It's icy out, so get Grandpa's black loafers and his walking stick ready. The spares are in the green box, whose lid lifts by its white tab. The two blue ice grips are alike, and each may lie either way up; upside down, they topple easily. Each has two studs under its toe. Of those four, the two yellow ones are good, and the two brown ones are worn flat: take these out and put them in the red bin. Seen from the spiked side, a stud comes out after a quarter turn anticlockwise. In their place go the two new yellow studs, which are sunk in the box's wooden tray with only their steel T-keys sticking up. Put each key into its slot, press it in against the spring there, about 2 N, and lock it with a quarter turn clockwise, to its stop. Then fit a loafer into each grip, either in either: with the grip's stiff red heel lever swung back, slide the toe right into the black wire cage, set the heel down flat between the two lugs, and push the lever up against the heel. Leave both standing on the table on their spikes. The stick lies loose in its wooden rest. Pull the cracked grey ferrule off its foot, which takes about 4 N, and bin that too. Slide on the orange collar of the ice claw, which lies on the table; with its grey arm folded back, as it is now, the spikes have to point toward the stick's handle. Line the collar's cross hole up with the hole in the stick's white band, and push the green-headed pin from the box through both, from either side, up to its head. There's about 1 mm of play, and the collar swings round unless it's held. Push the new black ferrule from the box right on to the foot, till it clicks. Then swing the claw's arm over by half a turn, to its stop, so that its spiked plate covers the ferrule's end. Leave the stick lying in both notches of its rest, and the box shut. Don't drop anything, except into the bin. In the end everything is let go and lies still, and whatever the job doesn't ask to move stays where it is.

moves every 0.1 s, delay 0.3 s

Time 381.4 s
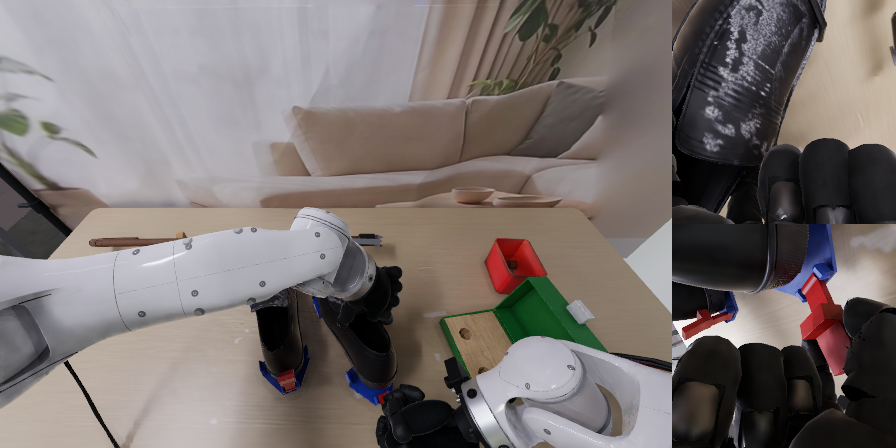C546 R526641273492597525596501528022e619561223 L514630316464593497588535532060e425558275

R499500496 L497503502
R499500496 L496505502502499501490
R499500496 L495507502502498502490
R498500496 L500500500500500500490
R498500496
R498500496
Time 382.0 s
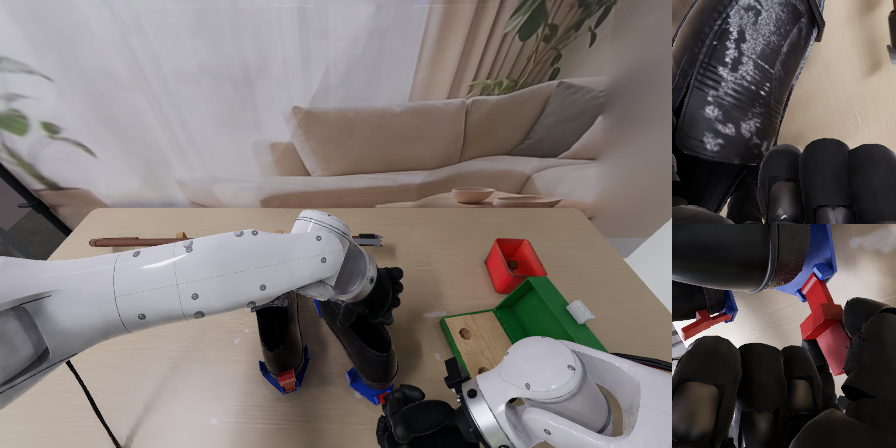C546 R526641273492597525596501527022e619561223 L514630316464593499588534532059e425558275

R498500496
R498500497
R498500497
R499500497
R499500497 L497498503497498499490
R498500497 L494496505494498499490
R499500498 L491495508493497499490
L490495509493497499490
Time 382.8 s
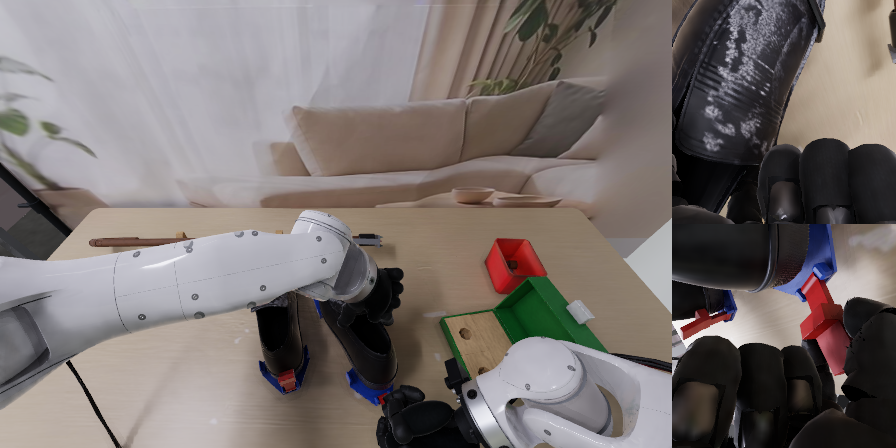C546 R526641272492597524596501528022e619561223 L514630315465593496588535531059e425558275

L494496506496498499490
L497498504
L497499504
L497500504
L497500503
